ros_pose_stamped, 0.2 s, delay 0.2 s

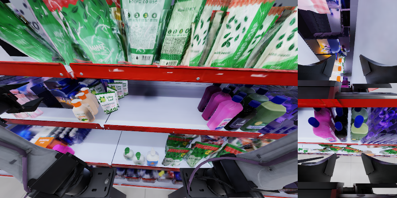R 103 -513 213, 83 0 -56, -1 -100 -1, 87. L 289 568 190, 99 12 2, -2 -3 100, 87. Camera -55 4 417, 79 -1 -61, 0 -100 1
right_pose: {position: {x: 0.1028, y: -0.5129, z: 0.2132}, orientation: {x: -0.883, y: 0.004, z: -0.469, w: 0.001}}
right_gripper: {position: 0.0870}
left_pose: {position: {x: 0.2895, y: 0.5683, z: 0.1898}, orientation: {x: 0.471, y: 0.516, z: 0.542, w: 0.467}}
left_gripper: {position: 0.0867}

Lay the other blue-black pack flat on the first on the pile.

right_pose: {position: {x: 0.1028, y: -0.5128, z: 0.2134}, orientation: {x: -0.883, y: 0.004, z: -0.470, w: 0.002}}
left_pose: {position: {x: 0.2689, y: 0.5546, z: 0.1843}, orientation: {x: 0.477, y: 0.526, z: 0.515, w: 0.481}}
left_gripper: {position: 0.0870}
